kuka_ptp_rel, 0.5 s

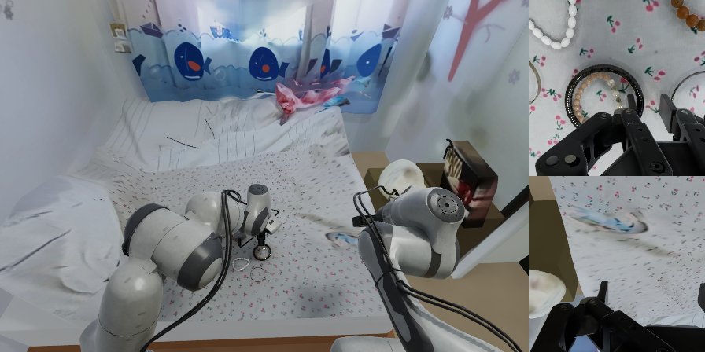R joints -4 -62 -7 -161 -2 128 -8, 354 -356 383, 47 1 -88, 1 100 2, 87. L joints -44 27 11 -119 -14 145 64, 492 -14 41, -2 -3 -100, 100 4 -2, 29. Camera -115 -17 1072, 70 -1 -71, 0 -100 1

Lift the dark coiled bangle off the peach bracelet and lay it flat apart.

L: PTP_REL {A1 -0.01, A2 0.07, A3 0.04, A4 -0.05, A5 -0.09, A6 0.10, A7 0.11}
L: GRIP(28.2)
